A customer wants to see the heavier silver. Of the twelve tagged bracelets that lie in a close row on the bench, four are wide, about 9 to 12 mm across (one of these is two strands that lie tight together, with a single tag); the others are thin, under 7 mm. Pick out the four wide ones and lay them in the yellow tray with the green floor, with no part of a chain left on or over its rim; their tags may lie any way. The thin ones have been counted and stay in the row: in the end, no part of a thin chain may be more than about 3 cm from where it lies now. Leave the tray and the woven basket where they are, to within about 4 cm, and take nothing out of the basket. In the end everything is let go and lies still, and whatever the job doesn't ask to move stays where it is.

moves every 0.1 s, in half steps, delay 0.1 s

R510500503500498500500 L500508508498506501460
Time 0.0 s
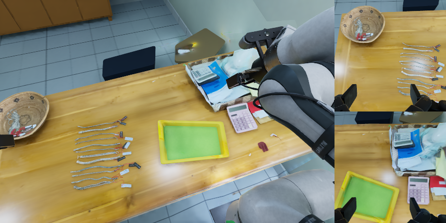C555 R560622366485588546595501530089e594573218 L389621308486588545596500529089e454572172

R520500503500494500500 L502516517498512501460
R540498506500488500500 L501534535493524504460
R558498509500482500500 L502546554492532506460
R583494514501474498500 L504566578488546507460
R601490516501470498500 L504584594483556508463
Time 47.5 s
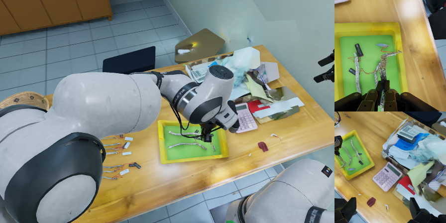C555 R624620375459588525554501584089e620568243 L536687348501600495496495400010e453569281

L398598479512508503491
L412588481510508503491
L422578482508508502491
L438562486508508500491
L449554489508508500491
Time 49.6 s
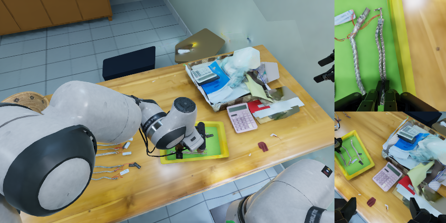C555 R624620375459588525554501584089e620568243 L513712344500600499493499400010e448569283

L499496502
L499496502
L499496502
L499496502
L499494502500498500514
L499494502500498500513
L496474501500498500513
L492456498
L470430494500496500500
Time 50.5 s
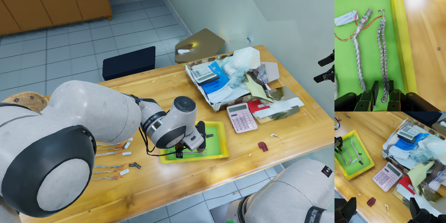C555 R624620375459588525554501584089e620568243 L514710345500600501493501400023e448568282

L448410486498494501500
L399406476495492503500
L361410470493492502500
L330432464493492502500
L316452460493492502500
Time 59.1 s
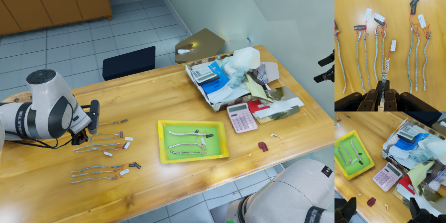C555 R624620375459588525554501584089e620568243 L421675345498600502510502400009e429546244

L593386500495500495491
L587404500495500495491
L568432499495500495491
L556452498494500492491
L538474496494500492491
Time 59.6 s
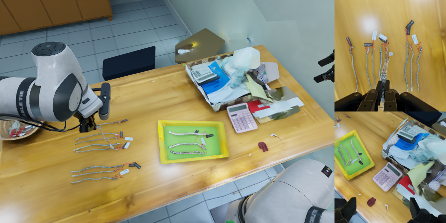C555 R624620375459588525554501584089e620568243 L433659346497600503509503400009e434545234

L528486495494498492491
L522492493494498492491
L520494493493500494491
L520494493493500494491
L520494493495500495491
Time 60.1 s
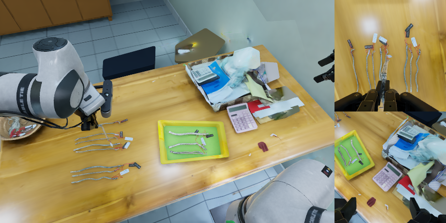C555 R624620375459588525554501584089e620568243 L435657346497600502509502400009e434545233

L518494496495500495491
L513496499
L506498500
hold
hold
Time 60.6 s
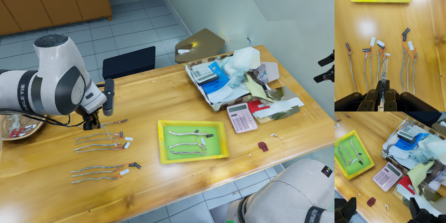C555 R624620375459588525554501584089e620568243 L437656345500600500510500401009e435545233

L498504501
L498504501
L498502501
hold
hold
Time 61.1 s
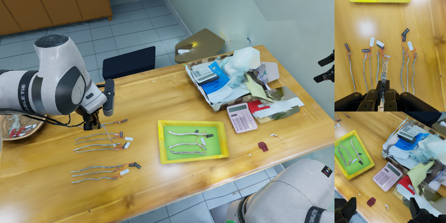C555 R624620375459588525554501584089e620568243 L437656345500600499510499400009e435545233

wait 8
L510500503
L519500505
L546500508
L569502512500502500491
L603502517
L627504521500500500491
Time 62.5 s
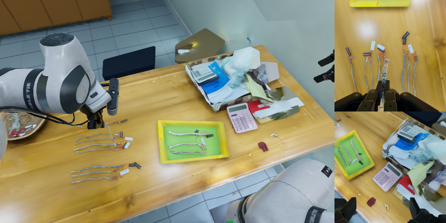C555 R624620375459588525554501584089e620568243 L442656346500600500508500400009e435545235

L654504526500500500491
L670504530500502500491
L682504533
L682506538499502504491
L682506539
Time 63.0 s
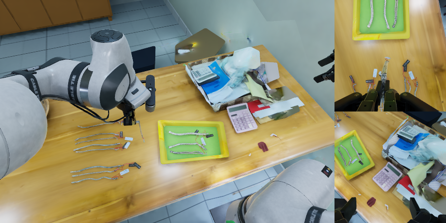C555 R624620375459588525554501584089e620568243 L473655350502600500505500400009e436546243

L683508542498502506491
L685510544
L687510545499502504491
L689512545
L691512546499502504491
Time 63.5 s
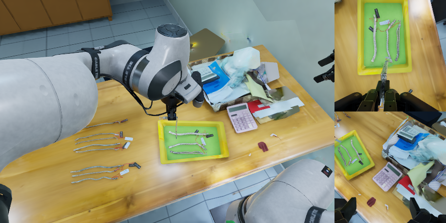C555 R624620375459588525554501584089e620568243 L508655354502600500501500400009e440552260

L687514545
L685514544499500504491
L667516542
L648516541501498504491
L619522535503498505491
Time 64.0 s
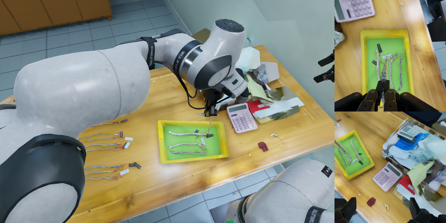C555 R624620375459588525554501584089e620568243 L541656358502600498498498400009e452566278

L598526530503498505491
L562536524505496505491
L536542522505496505491
L500556516506496508491
L472566513506496508491
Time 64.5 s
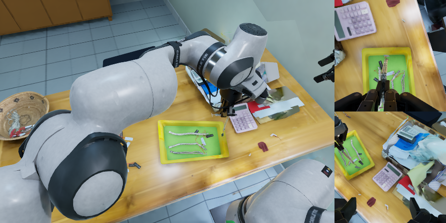C555 R624620375459588525554501584089e620568243 L554661361502600497497497400009e462578285

L444580510507496506491
L420592506510498503491
L400604503510500503491
L386608495509500504491
L383608488511502505491
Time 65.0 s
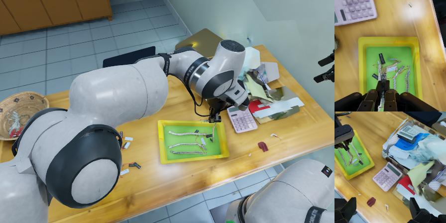C555 R624620375459588525554501584089e620568243 L544678363502600495499495400009e457579288

L384606484511504505491
L393600482511504505491
L399596482511504505491
L411584483512504503491
L424574484510506503491
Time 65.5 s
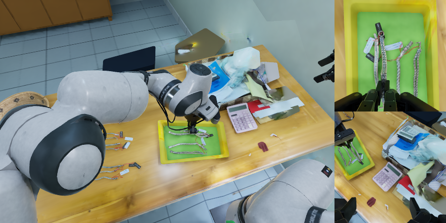C555 R624620375459588525554501584089e620568243 L525699363501600495501495400009e449578290

L438558484510506503491
L452548487510506503491
L468534489510506503491
L478526490508506500491
L490514491508504500491
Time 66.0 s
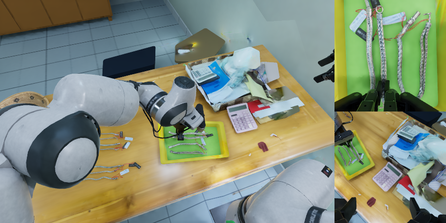C555 R624620375459588525554501584089e620568243 L514710362500600496500496400009e446578292

L496508493508504500491
L500504494508504500491
L500502494508506500491
L500502494508506502491
L498502493506504502491
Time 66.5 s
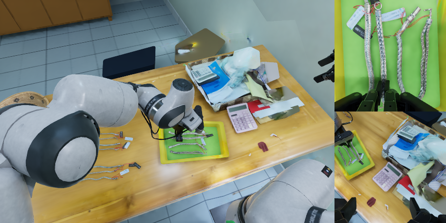C555 R624620375459588525554501584089e620568243 L513712362501600497499497400009e446578292

L497498495
L497494497
L496492499
L498494499
hold
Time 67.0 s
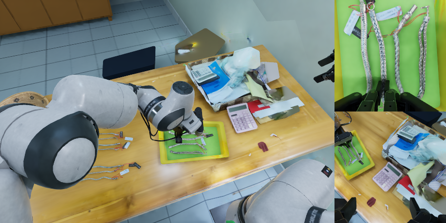C555 R624620375459588525554501584089e620568243 L513712361500600499498499400009e446577291

hold
hold
hold
hold
hold
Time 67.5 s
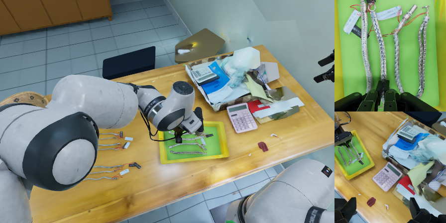C555 R624620375459588525554501584089e620568243 L513711361500600500498500400009e446577291

hold
L501500502500500500515
L501498502500500500515
L499482502500500500515
L499464502500500500507
L490432497
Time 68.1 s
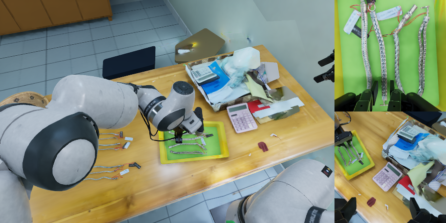C555 R624620375459588525554501584089e620568243 L513711361500600500498500400024e446576290

L481406493
L458380479
L434364466494500500500
L408364455492502500500
L390370446492502500500
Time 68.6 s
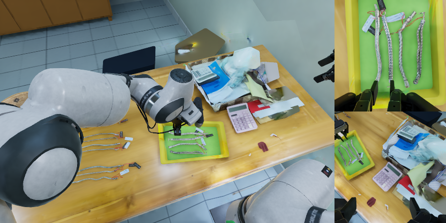C555 R624620375459588525554501584089e620568243 L509694363500600503499503400024e442567283

L376384438493502502500
L370396435493504502500
L381414434494504500500
L396430438494504500500
L424450445494504500500
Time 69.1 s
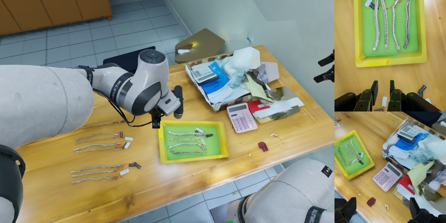C555 R624620375459588525554501584089e620568243 L488675359500600503500503400024e435554265

L446466453494504500500
L473480462492504498500
L491490471492504498500
L500494477493504496500
L503496480493506496500
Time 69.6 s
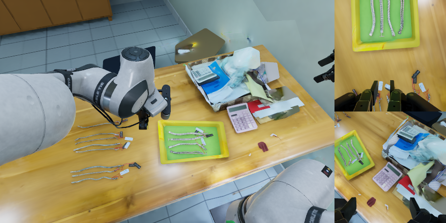C555 R624620375459588525554501584089e620568243 L479669354498600503500503400024e435549255

L505496483493506496500
L504494485493504496500
L502494486494504498500
L500494492
L501496496
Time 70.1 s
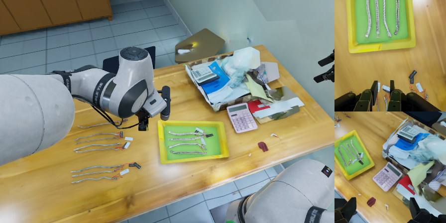C555 R624620375459588525554501584089e620568243 L479669352500600501498501400024e435549254

hold
hold
hold
hold
hold
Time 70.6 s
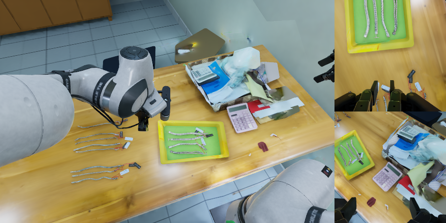C555 R624620375459588525554501584089e620568243 L479669352500600500498500400024e435549254

hold
hold
hold
hold
hold
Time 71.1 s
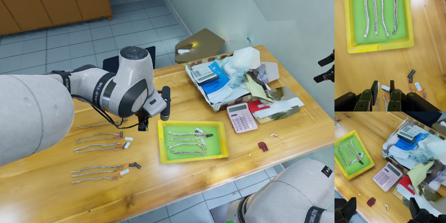C555 R624620375459588525554501584089e620568243 L479669352500600500498500400024e435549254

hold
hold
hold
hold
hold
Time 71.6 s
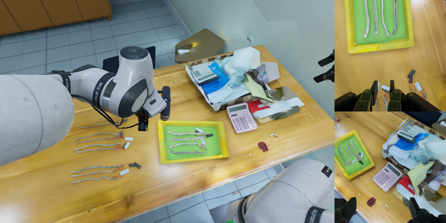C555 R624620375459588525554501584089e620568243 L479669352500600500498500400024e435549254

done
